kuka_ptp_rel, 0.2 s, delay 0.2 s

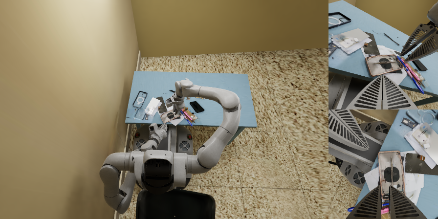R joints 29 -37 -123 -107 35 -32 60, 471 -94 89, -3 7 -100, 91 42 0, 19. L joints 125 5 30 -155 -35 47 42, 373 -16 66, 77 -28 -57, 2 -89 45, 0. Camera -196 -41 1354, 48 3 -88, 4 -100 -1

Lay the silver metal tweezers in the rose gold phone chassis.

R: PTP_REL {A1 -0.05, A2 -2.26, A3 -0.16, A4 0.52, A5 -0.11, A6 2.47, A7 0.54}
R: GRIP(20.4)
